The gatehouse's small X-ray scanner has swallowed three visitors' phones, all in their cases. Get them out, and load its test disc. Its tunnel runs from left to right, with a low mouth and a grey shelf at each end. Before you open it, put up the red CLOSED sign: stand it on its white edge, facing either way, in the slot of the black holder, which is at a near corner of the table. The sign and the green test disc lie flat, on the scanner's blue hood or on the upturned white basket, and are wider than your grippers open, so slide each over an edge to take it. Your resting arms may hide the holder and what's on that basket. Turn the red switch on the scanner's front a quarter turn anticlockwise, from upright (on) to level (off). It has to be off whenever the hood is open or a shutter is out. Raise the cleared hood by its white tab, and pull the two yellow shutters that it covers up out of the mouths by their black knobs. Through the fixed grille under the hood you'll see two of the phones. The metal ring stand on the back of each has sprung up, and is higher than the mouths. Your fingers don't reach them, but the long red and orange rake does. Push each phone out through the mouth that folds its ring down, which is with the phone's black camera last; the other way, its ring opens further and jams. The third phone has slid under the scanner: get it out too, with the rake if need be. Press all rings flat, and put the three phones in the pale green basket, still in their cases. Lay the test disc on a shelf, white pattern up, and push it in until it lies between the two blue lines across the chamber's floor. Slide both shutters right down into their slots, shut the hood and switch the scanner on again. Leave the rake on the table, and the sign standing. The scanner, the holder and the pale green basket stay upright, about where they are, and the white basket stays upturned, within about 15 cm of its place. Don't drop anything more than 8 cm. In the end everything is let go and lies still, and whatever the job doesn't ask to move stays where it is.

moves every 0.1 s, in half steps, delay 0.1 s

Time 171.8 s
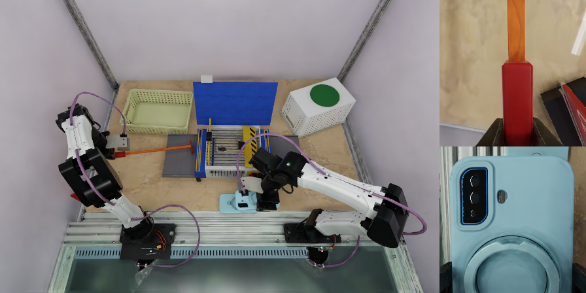C560 R528712316471595489496510599075 L393709356508600503524501403016

R402480518508510517490
R396474521511510520490
R390474523511510520490
R379478519510508518490
R396474519510508518490
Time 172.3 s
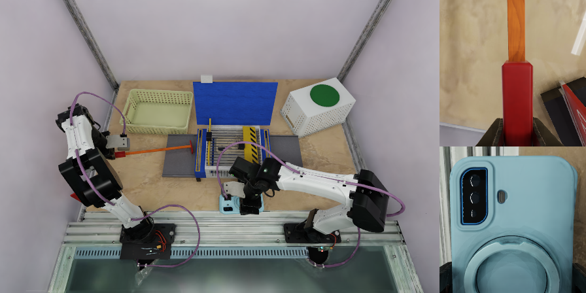C560 R515718314473596490498510599075 L393709356508600503524501403016

R394474520511506520490
R391472518511506520490
R377476517511504520490
R400472518511504520490
R399470523511506522490
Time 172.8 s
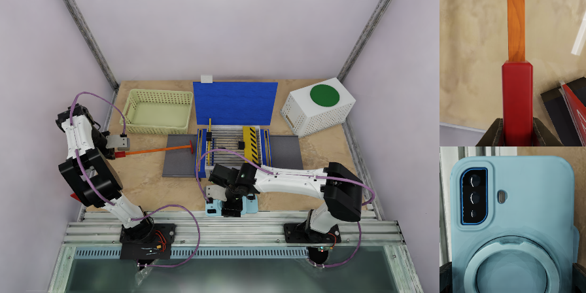C560 R500723313473596492499507600075 L393709356508600503524501403016

R396468528512506524490
R381472529512506526490
R385472526512504526490
R404476528511504522490
R419474531509504521490
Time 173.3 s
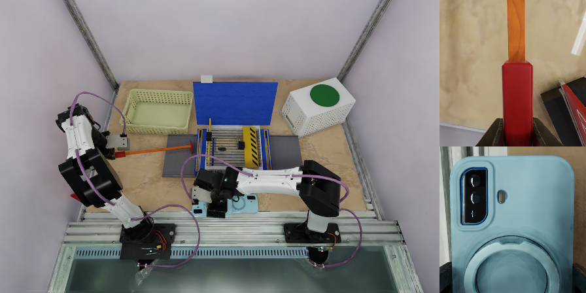C560 R487728315471596496500504600075 L393709356508600503524501403016

R427474531509504521490
R435474529509504521490
R439470528508504519490
R439466528507504521490
R438462526507502521490
